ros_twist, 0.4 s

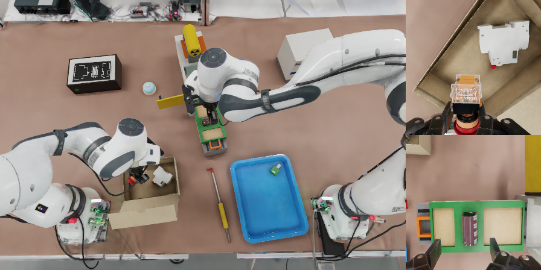R 334 -2 182, 1 0 -100, 97 23 1, 66. L 94 296 110, -22 21 -95, -66 -75 -1, 34. Camera -86 18 1053, 35 1 -94, -1 -100 -1

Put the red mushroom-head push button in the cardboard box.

right_twist: {linear: {x: -0.001, y: 0.000, z: 0.000}, angular: {x: 0.00, y: 0.00, z: 0.00}}
right_gripper: {position: 0.066}
left_twist: {linear: {x: -0.001, y: 0.000, z: 0.000}, angular: {x: 0.00, y: 0.00, z: 0.00}}
left_gripper: {position: 0.000}
